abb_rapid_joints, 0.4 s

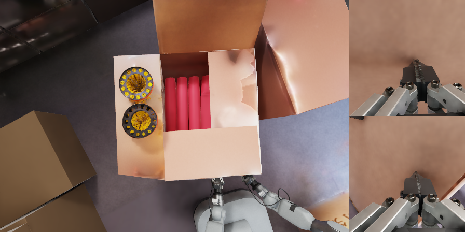R joints -60 58 -36 60 12 29 27, 382 -103 402, 83 41 -37, 53 -78 32, 0. L joints 68 -75 18 -60 -44 -32 -4, 403 29 413, 87 -32 -37, -17 -90 39, 0. Camera 723 268 1794, 8 -2 -100, -24 -97 0
T_ROB_R: MoveAbsJ [-59.8,58.4,-36.2,60.4,11.5,29.2,26.9], vmax, fine, tool0;
T_ROB_R: g_MoveTo 0.0;
T_ROB_L: MoveAbsJ [67.6,-74.8,17.6,-60.5,-43.6,-31.8,-4.3], vmax, fine, tool0;
T_ROB_L: g_MoveTo 0.0;

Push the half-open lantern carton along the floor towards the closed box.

T_ROB_R: MoveAbsJ [-60.5,58.7,-36.1,60.1,11.6,29.6,27.3], vmax, fine, tool0;
T_ROB_L: MoveAbsJ [67.5,-76.1,18.0,-57.7,-43.3,-33.2,-3.3], vmax, fine, tool0;
